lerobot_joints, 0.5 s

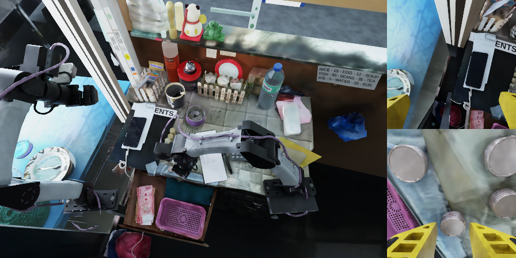R joints 76 129 98 -60 0 21, 102 10 20, 0 -2 -100, 82 -57 1, 33. L joints -15 77 99 -84 -8 -15, 272 351 328, 49 2 -87, 3 -100 0, 94. Camera -164 -21 870, 48 -1 -88, -6 -100 -2
{"right_j1.pos": 76.3, "right_j2.pos": 129.2, "right_j3.pos": 98.0, "right_j4.pos": -59.9, "right_j5.pos": 0.2, "right_j6.pos": 21.2, "right_grip.pos": 35, "left_j1.pos": -15.0, "left_j2.pos": 76.8, "left_j3.pos": 99.0, "left_j4.pos": -83.9, "left_j5.pos": -8.3, "left_j6.pos": -14.5, "left_grip.pos": 100}

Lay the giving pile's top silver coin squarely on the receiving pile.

{"right_j1.pos": 76.2, "right_j2.pos": 129.4, "right_j3.pos": 98.7, "right_j4.pos": -60.5, "right_j5.pos": -0.1, "right_j6.pos": 21.2, "right_grip.pos": 34, "left_j1.pos": -15.0, "left_j2.pos": 76.8, "left_j3.pos": 99.0, "left_j4.pos": -83.9, "left_j5.pos": -8.3, "left_j6.pos": -14.5, "left_grip.pos": 100}
